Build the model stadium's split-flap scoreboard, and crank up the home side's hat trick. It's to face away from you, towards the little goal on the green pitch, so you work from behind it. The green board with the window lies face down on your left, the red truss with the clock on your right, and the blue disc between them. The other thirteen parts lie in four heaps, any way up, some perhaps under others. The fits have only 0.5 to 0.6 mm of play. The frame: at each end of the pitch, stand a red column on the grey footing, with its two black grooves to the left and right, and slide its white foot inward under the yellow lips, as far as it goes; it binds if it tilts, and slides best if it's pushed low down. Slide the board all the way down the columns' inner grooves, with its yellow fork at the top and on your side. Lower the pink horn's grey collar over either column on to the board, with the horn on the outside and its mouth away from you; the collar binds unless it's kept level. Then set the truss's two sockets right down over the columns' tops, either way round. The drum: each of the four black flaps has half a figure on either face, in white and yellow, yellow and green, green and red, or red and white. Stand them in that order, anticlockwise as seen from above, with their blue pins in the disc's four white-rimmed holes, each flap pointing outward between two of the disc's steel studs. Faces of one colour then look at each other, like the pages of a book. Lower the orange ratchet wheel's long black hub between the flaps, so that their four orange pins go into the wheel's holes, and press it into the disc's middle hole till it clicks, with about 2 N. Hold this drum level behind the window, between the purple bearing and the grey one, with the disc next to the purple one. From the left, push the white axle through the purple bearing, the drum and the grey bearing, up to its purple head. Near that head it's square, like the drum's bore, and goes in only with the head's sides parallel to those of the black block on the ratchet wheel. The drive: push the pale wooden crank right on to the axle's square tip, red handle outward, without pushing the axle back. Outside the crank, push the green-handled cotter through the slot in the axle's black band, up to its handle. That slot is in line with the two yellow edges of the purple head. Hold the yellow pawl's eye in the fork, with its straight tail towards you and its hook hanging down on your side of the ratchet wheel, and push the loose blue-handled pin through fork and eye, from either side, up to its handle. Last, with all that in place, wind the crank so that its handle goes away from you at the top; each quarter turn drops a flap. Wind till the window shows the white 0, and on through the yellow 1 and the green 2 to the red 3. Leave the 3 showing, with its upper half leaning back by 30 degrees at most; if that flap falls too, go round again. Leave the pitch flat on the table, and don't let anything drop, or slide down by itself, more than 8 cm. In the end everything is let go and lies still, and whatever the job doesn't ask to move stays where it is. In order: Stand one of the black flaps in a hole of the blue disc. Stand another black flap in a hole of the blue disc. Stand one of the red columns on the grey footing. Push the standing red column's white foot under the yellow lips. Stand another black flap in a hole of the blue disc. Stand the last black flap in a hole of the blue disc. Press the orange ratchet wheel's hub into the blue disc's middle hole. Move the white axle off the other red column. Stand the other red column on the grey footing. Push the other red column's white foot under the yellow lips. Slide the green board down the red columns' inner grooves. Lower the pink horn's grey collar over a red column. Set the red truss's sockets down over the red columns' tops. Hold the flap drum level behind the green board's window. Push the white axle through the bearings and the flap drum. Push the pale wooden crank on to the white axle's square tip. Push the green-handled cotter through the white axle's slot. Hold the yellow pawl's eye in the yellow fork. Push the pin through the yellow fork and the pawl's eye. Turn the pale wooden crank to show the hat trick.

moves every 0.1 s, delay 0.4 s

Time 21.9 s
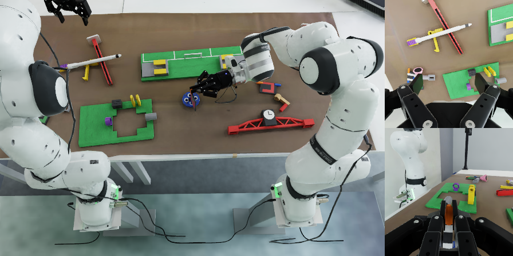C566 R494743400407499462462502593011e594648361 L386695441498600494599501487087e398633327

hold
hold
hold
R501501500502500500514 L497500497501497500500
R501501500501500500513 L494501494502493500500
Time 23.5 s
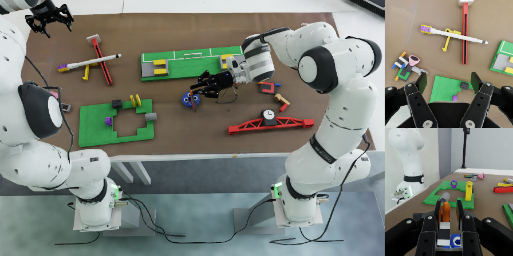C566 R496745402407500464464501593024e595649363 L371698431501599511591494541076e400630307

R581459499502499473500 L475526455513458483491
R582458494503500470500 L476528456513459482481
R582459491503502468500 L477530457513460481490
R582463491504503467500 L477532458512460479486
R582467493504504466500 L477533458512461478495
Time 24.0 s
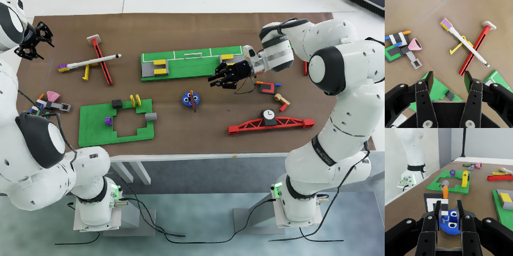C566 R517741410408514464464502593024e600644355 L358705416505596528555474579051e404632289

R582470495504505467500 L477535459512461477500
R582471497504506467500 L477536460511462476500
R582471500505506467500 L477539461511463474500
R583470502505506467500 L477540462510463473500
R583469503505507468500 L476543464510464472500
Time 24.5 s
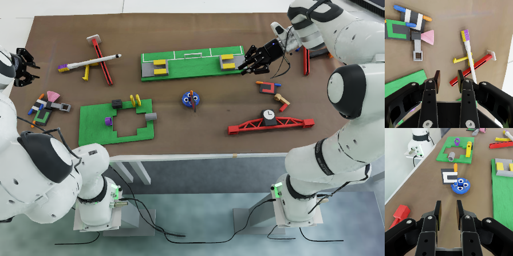C566 R547726413420550467466507594024e603633332 L346718402509589544502455589033e410635279

R583469504505507468500 L475545466509465471500
R583469503506508469500 L473550467508467469500
R584468503506508469500 L470555467506468468500
R584468503507508469500 L467560468505470468500
R584467503508508469500 L467563470504473467500
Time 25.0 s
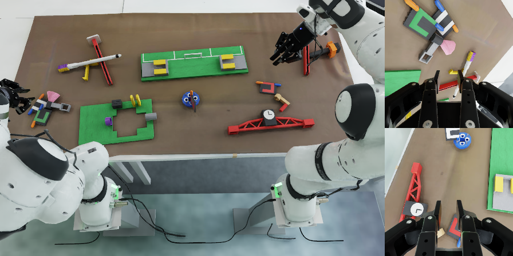C566 R577715417445580478474509596024e603631316 L335734386513579561448453572033e409637275

R577469502507508471500 L469559475503477470500e438484581
R570472501507508474500 L467554478501481473500
R554478499505507480500 L471544484499487481500
R541484497504506484500 L476536489498492486500
R526491495502505489500 L483524496497496493500
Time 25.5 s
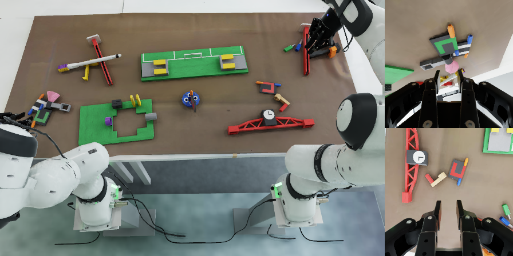C566 R607704421477597491483505598024e602630310 L327752372515563576410477537033e397634282

R516495494501504493500 L490514500498499497500
R510497493500504495500 L494506503
R508498492499504496500 L497500504
R508498492499504496500 L498499504
R508498492499504496500 L498499503
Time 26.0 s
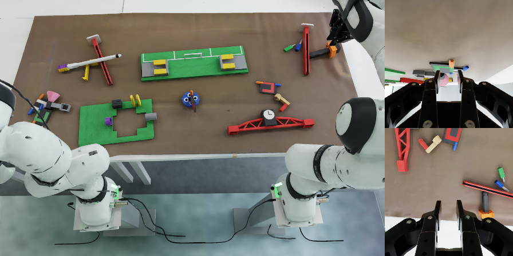C566 R623697424496600499488501599024e601631307 L320766366517559579402499522033e381632306

R506498492500503497500 L499500503
R503498493 L499501502
R501500494
R499502495 L500502500
R499503496 L500502499
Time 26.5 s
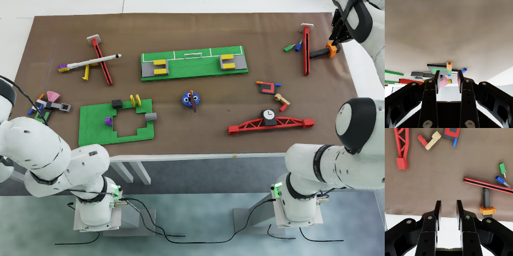C566 R625697424498600499490501600024e601631307 L319766366517559579402499521033e380632309

R499503498
hold
hold
hold
hold
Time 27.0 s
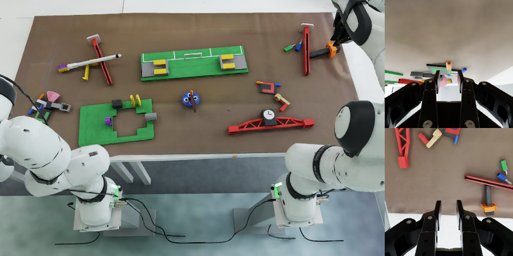C566 R625696422500600499492501600024e600631305 L319766367517559579402499522033e380632310

hold
L500501502
L501502505
L502506510
L504510513
L504511511
L504512511
L504512510
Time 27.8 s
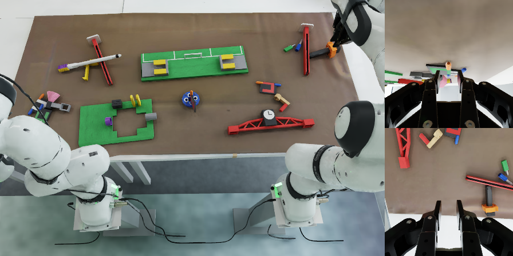C566 R625697422500600499492501600024e600631305 L318766367516558580402499521033e379632311

L503510510
L503509510
L503509510
L503509510
L503508508
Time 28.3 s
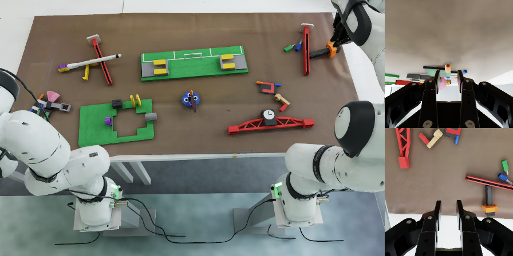C566 R625697422500600499492501600024e600631305 L319769371516558580402498521033e378633316

L503507506
L503505505
L503503504
L503502503
L502502502
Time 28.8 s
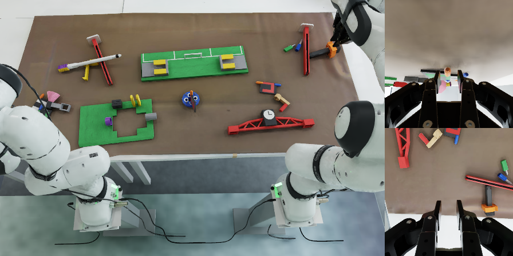C566 R625697422500600499492501600024e600631305 L320771374516558580402498521033e377634320

L502502502
L502502502
L502502502
L501502501
hold
L499501498
L498500498
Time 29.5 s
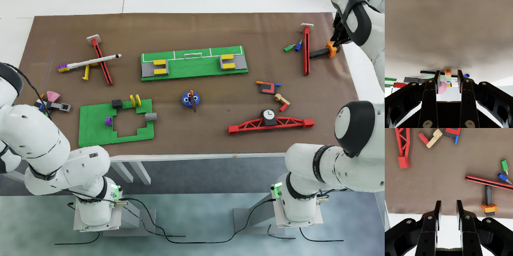C566 R625697422500600499492501600024e600631305 L320772375517558579402499522033e376635322

L498500498
hold
hold
hold
hold
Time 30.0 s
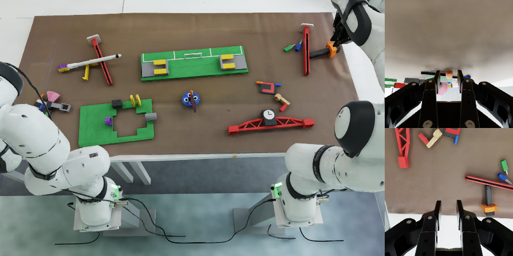C566 R625697422500600499492501600024e600631305 L321773375517559579402499522033e376635322

L500499500500500499467
L500499500500500499467
L500499500500500499468
L501500500500500499485
L501500500500500499488
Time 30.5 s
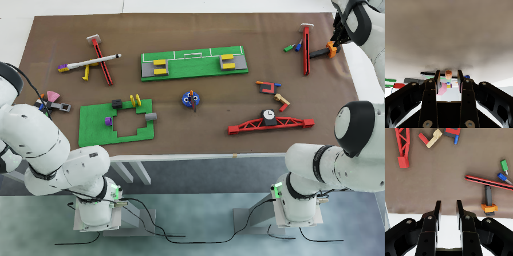C566 R625697422500600499492501600024e600631305 L320773375517559579402499522032e376635322

L501500500500500499489
L501500500500500499489
hold
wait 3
L501497500
L501494500
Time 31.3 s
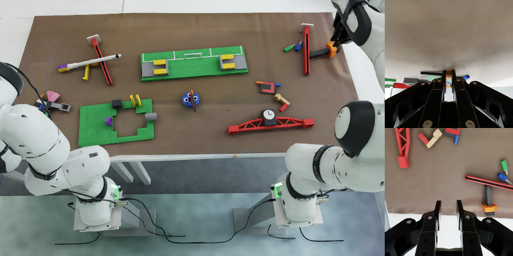C566 R625697422500600499492501600024e600631305 L320773375517559579402499521011e376635322

L502483500500501501490
L504471501500502502490
L513453503501506507490
L522435508503509511490
L538420514507514517490
L551411517510519521490
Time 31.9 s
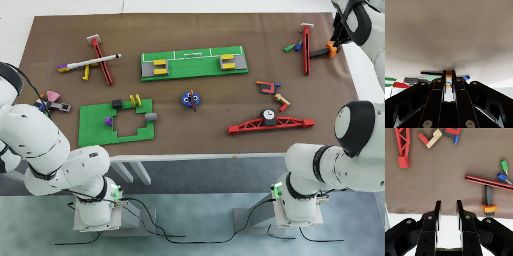C566 R625697422500600499492501600024e600631305 L320772374518560578402501522011e377634320

L560409516513523526490
L564412513513525528490
L566418512513527530490
L568424511512528530490
L571429511512531530490e565551431
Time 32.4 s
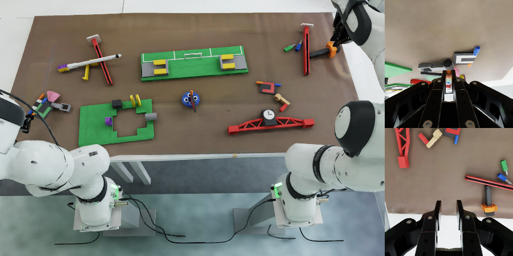C566 R625697422500600499492501600024e600631305 L328755378525565572409490541011e391632293

L572433510512532530490e552552440
L572438510513534530490
L571443509513536530490
L572448510515538530490
L573449511515539529490
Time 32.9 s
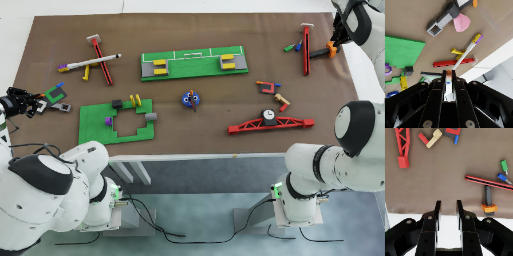C566 R625697422500600499492501600024e600631305 L351727385530566568439458568011e415642266

L573453512516540528490
L573456512517541526490
L571462511517541525490e468512480
L570467511517542524490e465505487
L570472511518542523490
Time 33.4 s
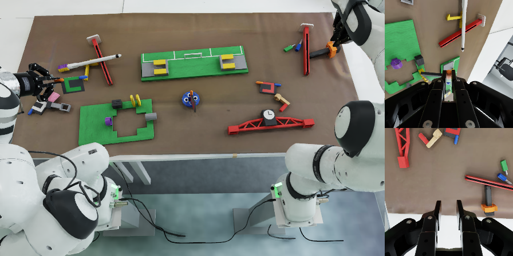C566 R625697422500600499492501600024e600631305 L376708391536571561491438578011e421653253

L570476512519542522490
L569482514519542520490
L568486517519542519490
L568493520519543518490
L568497522520543517490
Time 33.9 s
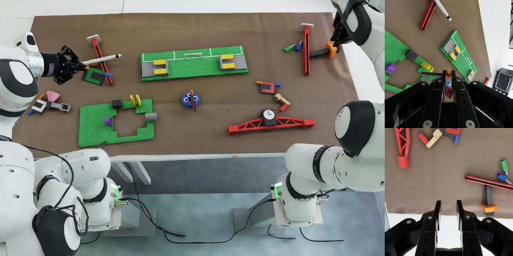C566 R625697422500600499492501600024e600631305 L403697397544574552547432557011e410655249

L568502523520543515490
L569506523520543514490
L570511523521543512490
L571514523521543511490
L571519523522543509490
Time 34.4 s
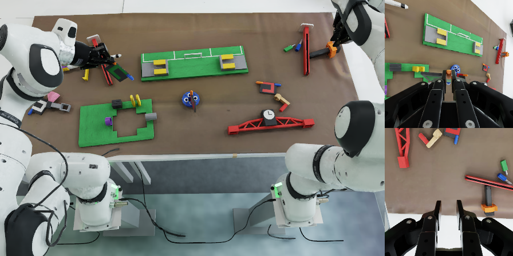C566 R625697422500600499492501600024e600631305 L428695401550576541581442509011e396649254

L571523523522543508490
L570528523523543506490
L569532524523542505490
L568536525523541504490
L567539525523540504490
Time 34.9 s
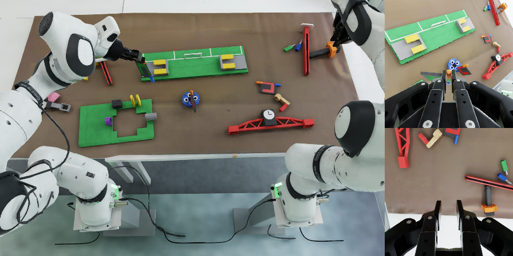C566 R625697422500600499492501600024e600631305 L454703407556578529579461452011e388638274

L559540522521535502490
L551541519519530501490
L536538511515522500490
L525534504512515500490
L514526498509508499490
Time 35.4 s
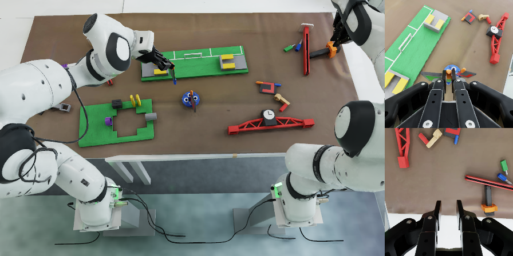C566 R625697422500600499492501600024e600631305 L479719412562577516543483411011e392631299

L507519494507504499490
L501511495506501499490
L498506495506500499490
L496500498506500498490
L496496500505500498490
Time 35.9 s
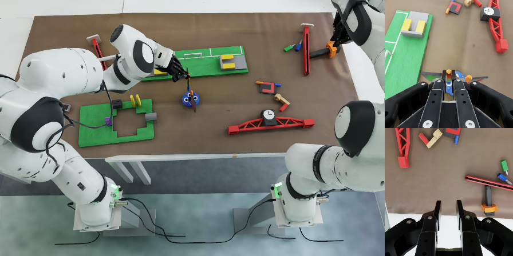C566 R625697422500600499492501600024e600631305 L492736412563577509520494402011e403630315

L496494502505500499490
L496493503505500499490
L496493503505500499490
L496493503505500499490
L497493502504500499490
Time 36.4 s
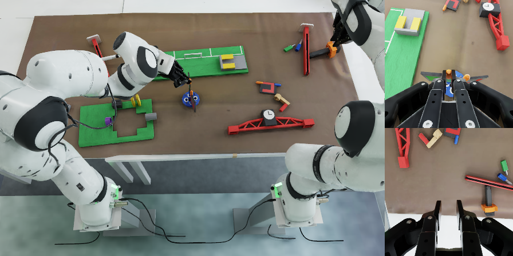C566 R625697422500600499492501600024e600631305 L493740410563577509519495402011e404631316

L497494499
L498494498
L498494497
L498495497
L499497498
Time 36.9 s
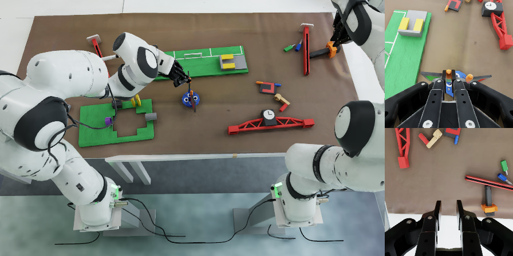C566 R625697422500600499492501600024e600631305 L493740411563577512519499402011e404631316

hold
hold
hold
hold
L501503501
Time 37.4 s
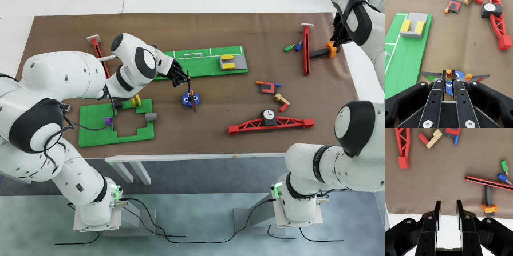C566 R625697422500600499492501600024e600631305 L492738411564576512519500402011e402630315

L502505501
L502508501
L502511502
L502513503
L502513504
L503513505
L503512506
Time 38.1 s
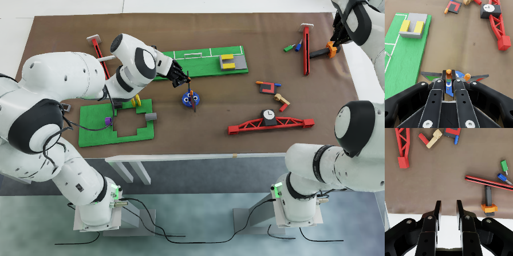C566 R625697422500600499492501600024e600631305 L492739410564576512519500402011e402630314

L503510507
L502509507
L502509507
L502508507
L503508507
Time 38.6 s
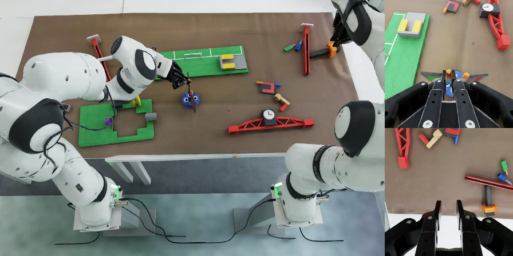C566 R625697422500600499492501600024e600631305 L492740409565575512519499402011e403630315

L504505506
L504502505
L503500503
L501498502
L500498500
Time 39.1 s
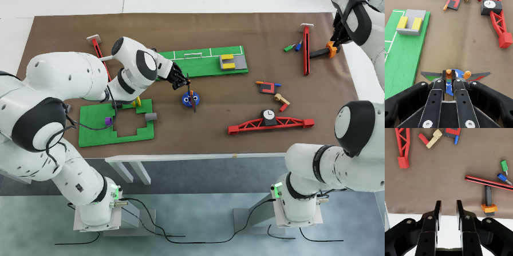C566 R625697422500600499492501600024e600631305 L492742410564576512519499402011e404631316

L499498499
L499499498
L499499498
L499499498
L499499498
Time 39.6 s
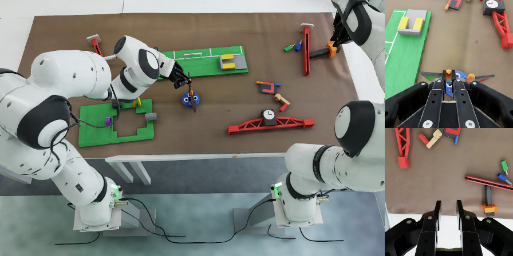C566 R625697422500600499492501600024e600631305 L493743411563576512519500402011e405631317

L499499498
L499499498
L499499498
L499499498
L499499498
L499499498
L499499498
L499499498
L499499498
L499499498
L499499499
L499500499
L499501499500501500490
L499502499
L499503499
L500502500
L500502500
L500504501
L500506501
L500509501
L500511501
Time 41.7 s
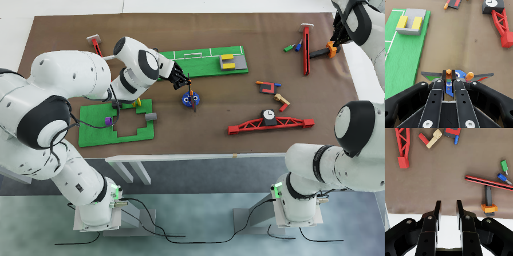C566 R625697422500600499492501600024e600631305 L493743411563576512519500402011e405631317

L501511502
L501512503
L502513504
L502513504
L502512504
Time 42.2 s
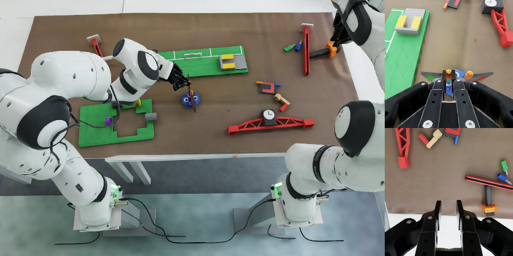C566 R625697422500600499492501600024e600631305 L493744410564576512519500402011e405631317

L502512505
L502511505
L502511505
L502511505
L502510505
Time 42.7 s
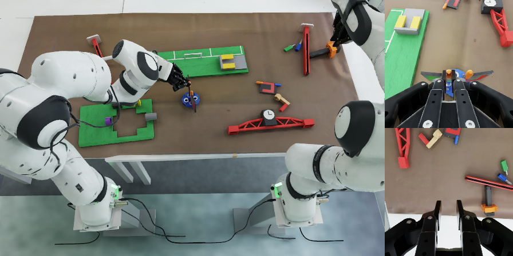C566 R625697422500600499492501600024e600631305 L492745410565575512519500402011e405631317

L503507505
L503503506
L503499505
L502497504
L501497502
L500498500
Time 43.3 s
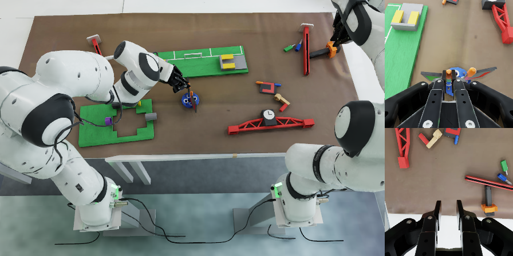C566 R625697422500600499492501600024e600631305 L492748410563576511518499402011e407631319

hold
hold
hold
hold
hold
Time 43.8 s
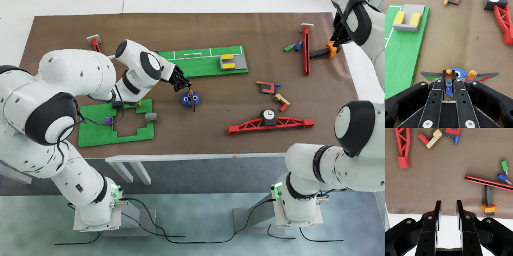C566 R625697422500600499492501600024e600631305 L493748411563576512519500402011e408632320

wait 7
R501504504500503500500 L499499499500500499514
R502508508500507500500 L499499499500500499510
R504519519502516500508 L499499498500500500510
R507530531503524500508 L499499498
R510544545505533500512 L499498498
R511554552505539500505 L498498498
R511559556505542501509 L495493498
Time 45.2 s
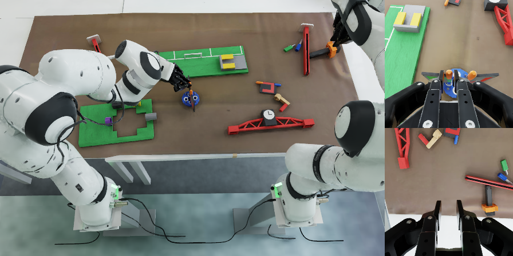C566 R625697422500600499494501600024e601631306 L493748411564576512519500402021e408632320

R511560557505544502500 L492488497
R511559558506544502508 L483477496
R511557558507544503500 L475469495498499501500
R512554559507544503500 L461462495495495502500
R512553559507544503500 L449459494491492503500
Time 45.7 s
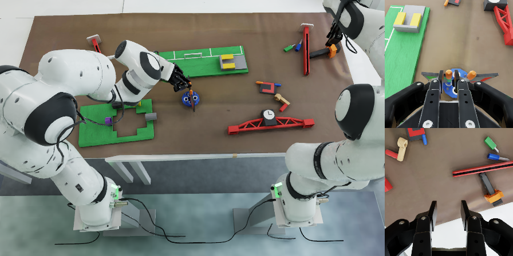C566 R628711437500600505536496593039e603631317 L493747411564576512519500402021e407631319

R513553560506543504500 L435461494487486505500
R513553561506543504500 L425464494484482507500
R513554562506543504500 L419469494483478509500
R514555563507542504500 L417471495482476511500
R513551559506538503500 L417473496483474512500
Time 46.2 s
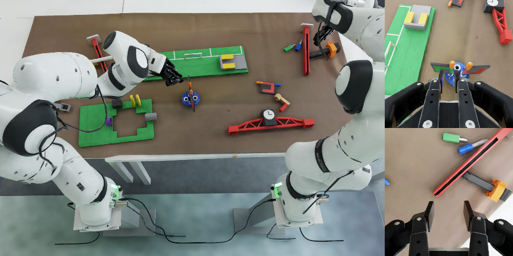C566 R631731456499599512581493559045e608634335 L483737411561578512523497403021e398630311

R512547554506535503500 L418474497483473513500
R509536544505527502500 L418474499484472513500
R507526535504520501500 L419472501485471514500
R504515524503512499500 L418472503486471514500
R502507516502506498500 L418471503486471515500
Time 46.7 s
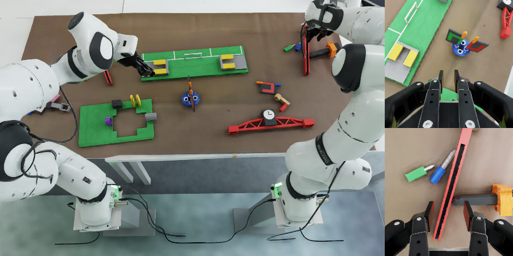C566 R634750475499598519600500508045e613643353 L453725410550586509549480415021e389631294

R500502511502503498500 L417471503487470515500
R500501509502502498500 L417471503487469516500
R500502507502501498500 L416471503489469516500
R500503506 L416471503489469516500
R500504505 L415472504490468516500
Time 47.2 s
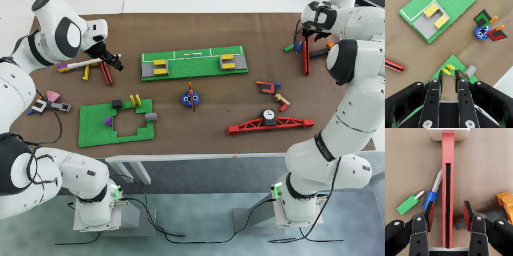C566 R636758483500598521599503488045e615649362 L423716409536593508577475442021e391633285

R500504504 L415472504490468516500
R501504502 L421475506491470515500
R501502501 L427479508492473514500
L442485509493478512500
L455490508493483510500
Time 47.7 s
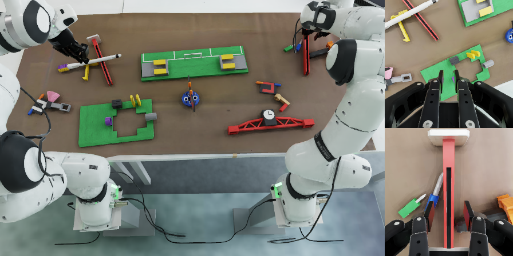C566 R636758485501597523599502487045e615649362 L393705408519598507596484477021e395633284

L470495507494489507500
L480498506494492506500
L486500505495495505500
L488500504495496505500
L489500503495496504500
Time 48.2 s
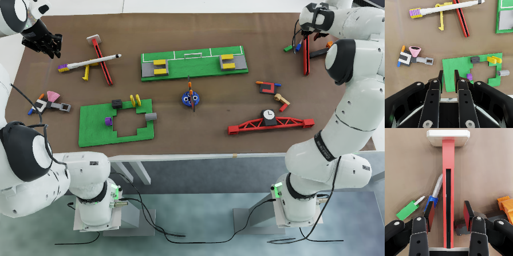C566 R636759485502597523599501487045e614650363 L373698408506600506600494504021e398632287

L489499503495496504500
L491500504496497504500
L494500504497498503500
L497501503
hold
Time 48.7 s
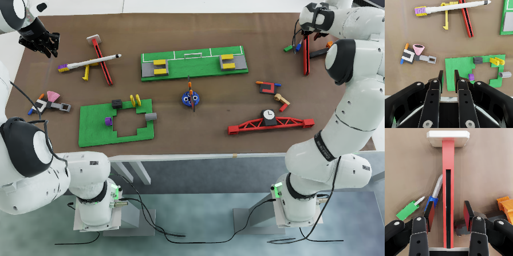C566 R636759485502597523599501487045e614650363 L370697408504600504600496507021e398632289

hold
L500499497
L501499497
L501499497
L501499497
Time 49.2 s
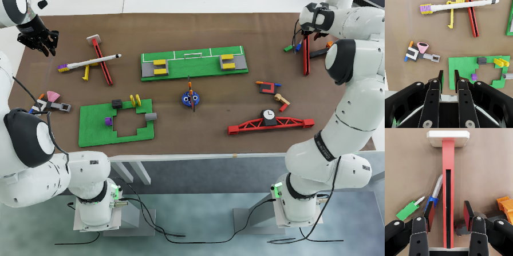C566 R636759485502597523599501487045e614650363 L368698410501600501600499510021e398631293

L501499497
L501499497
L501499497
L501499497
L501500497
L501501498
L501502499
L501502499
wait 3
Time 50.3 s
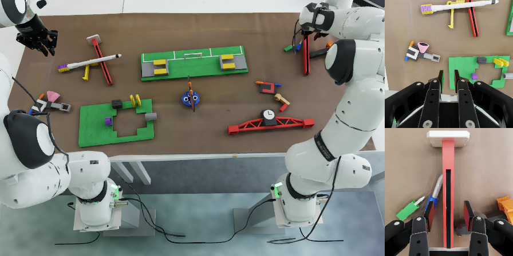C566 R636759485502597523599501487045e614650363 L368697409501600501600499510021e398631292

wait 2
R500503500
R500506500
R500512502
R500517504
R500518504
R501520505
R501519507
R502517509
